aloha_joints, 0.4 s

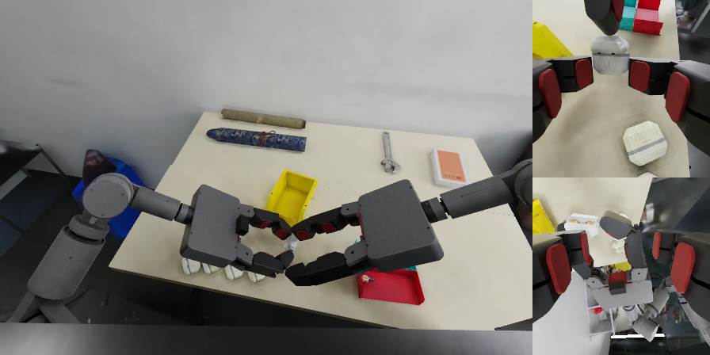R joints 128 -77 66 106 73 -94 -21, 417 -63 864, 1 79 -61, -97 16 20, 106. L joints -105 -94 122 -107 -47 85 42, 457 -48 791, 0 -81 -59, -100 0 1, 29. Torso joints 497. Base. Camera 138 0 1439, 67 2 -74, 2 -100 -1
[-1.824, -1.644, 2.134, -1.860, -0.813, 1.476, 0.729, 0.27, 2.237, -1.348, 1.154, 1.854, 1.273, -1.637, -0.367, 1.00, 0.497, 0.000, 0.000, 0.000]

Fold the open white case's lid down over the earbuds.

[-1.825, -1.646, 2.136, -1.860, -0.816, 1.474, 0.733, 0.18, 2.268, -1.298, 1.210, 1.855, 1.349, -1.691, -0.356, 1.00, 0.497, 0.000, 0.000, 0.000]
